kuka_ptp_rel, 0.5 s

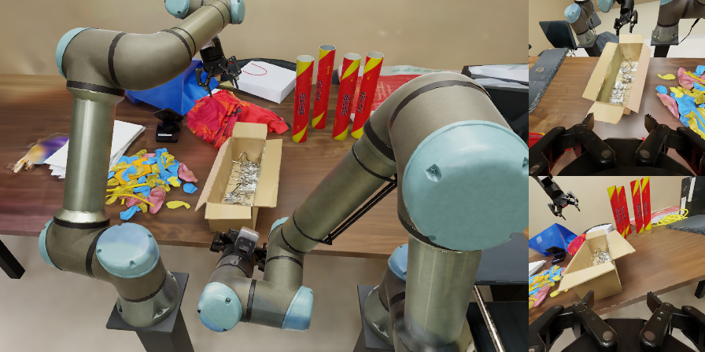R joints 177 -77 140 -156 -151 -75, 122 67 113, 87 -3 -49, -19 -95 -27, 88. L joints 78 -54 54 -64 -116 -16, 613 192 256, -48 -33 -81, -25 94 -24, 87. Camera -429 -25 822, 75 6 -66, 8 -100 0

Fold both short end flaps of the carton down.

L: PTP_REL {A1 1.11, A2 14.10, A3 -11.53, A4 7.91, A5 -6.46, A6 0.10}
L: GRIP(87.6)
